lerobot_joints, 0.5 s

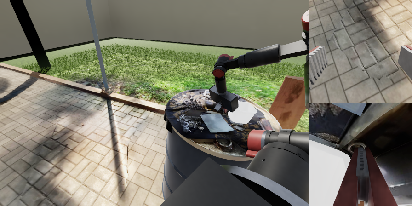R joints 55 41 -83 -88 99 74 -62, 308 -738 23, -11 -49 -87, 97 -23 0, 0. L joints -89 -97 87 -56 36 7 -27, 548 406 -423, 74 3 -67, 1 -100 -3, 70. Torso joints 506. Base. Head -40 33. Camera 91 -31 483, 64 -53 -56, -63 -77 1
{"right_j1.pos": 55.5, "right_j2.pos": 41.2, "right_j3.pos": -82.6, "right_j4.pos": -88.1, "right_j5.pos": 99.1, "right_j6.pos": 74.0, "right_j7.pos": -61.7, "right_grip.pos": 0, "left_j1.pos": -88.5, "left_j2.pos": -97.3, "left_j3.pos": 87.3, "left_j4.pos": -55.7, "left_j5.pos": 35.9, "left_j6.pos": 7.1, "left_j7.pos": -27.2, "left_grip.pos": 100, "t1.pos": 506.2, "forward.pos": 0.0, "left.pos": 0.0, "turn_left.pos": 0.0, "pan.pos": -40.1, "tilt.pos": 33.0}

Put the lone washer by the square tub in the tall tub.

{"right_j1.pos": 54.8, "right_j2.pos": 41.1, "right_j3.pos": -82.6, "right_j4.pos": -88.0, "right_j5.pos": 98.4, "right_j6.pos": 73.6, "right_j7.pos": -61.2, "right_grip.pos": 0, "left_j1.pos": -88.5, "left_j2.pos": -97.3, "left_j3.pos": 87.3, "left_j4.pos": -55.7, "left_j5.pos": 35.9, "left_j6.pos": 7.1, "left_j7.pos": -27.2, "left_grip.pos": 100, "t1.pos": 506.2, "forward.pos": 0.0, "left.pos": 0.0, "turn_left.pos": 0.0, "pan.pos": -39.9, "tilt.pos": 32.9}
